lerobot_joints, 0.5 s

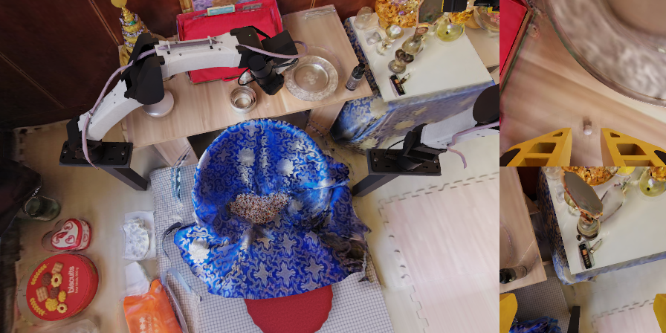R joints -12 77 97 -83 -5 -10, 278 -510 305, 46 0 -89, 0 -100 0, 94. L joints -69 148 137 -58 -9 -17, 233 -66 46, 27 -26 -93, -76 -65 -4, 18. Camera -298 -14 816, 32 1 -95, 3 -100 0
{"right_j1.pos": -11.9, "right_j2.pos": 77.2, "right_j3.pos": 97.2, "right_j4.pos": -83.2, "right_j5.pos": -4.7, "right_j6.pos": -10.2, "right_grip.pos": 100, "left_j1.pos": -68.9, "left_j2.pos": 148.4, "left_j3.pos": 136.7, "left_j4.pos": -58.1, "left_j5.pos": -8.8, "left_j6.pos": -17.1, "left_grip.pos": 20}

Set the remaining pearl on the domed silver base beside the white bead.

{"right_j1.pos": -11.9, "right_j2.pos": 77.2, "right_j3.pos": 97.2, "right_j4.pos": -83.2, "right_j5.pos": -4.7, "right_j6.pos": -10.2, "right_grip.pos": 100, "left_j1.pos": -68.8, "left_j2.pos": 150.3, "left_j3.pos": 135.8, "left_j4.pos": -58.3, "left_j5.pos": -7.7, "left_j6.pos": -16.8, "left_grip.pos": 19}
